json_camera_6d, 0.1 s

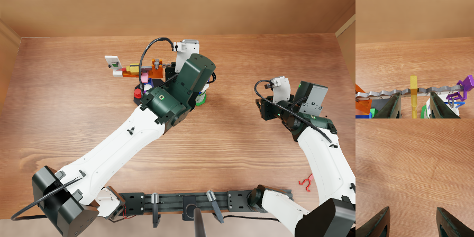R 310 -65 702, -17 -37 91, 97 -24 8, 43. L 23 -160 581, 6 -66 75, 100 5 -3, 27. Camera 785, -1 -32 -95
{"right": {"position": [0.310, -0.065, 0.702], "rotation": [-0.192, -0.896, -0.400, 0.967, -0.242, 0.077], "gripper": 0.043}, "left": {"position": [0.023, -0.160, 0.581], "rotation": [0.019, -0.752, -0.658, 0.998, 0.053, -0.031], "gripper": 0.027}}

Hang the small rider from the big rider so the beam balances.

{"right": {"position": [0.310, -0.065, 0.702], "rotation": [-0.192, -0.896, -0.400, 0.967, -0.242, 0.077], "gripper": 0.043}, "left": {"position": [0.021, -0.151, 0.576], "rotation": [0.015, -0.758, -0.652, 0.999, 0.032, -0.015], "gripper": 0.028}}
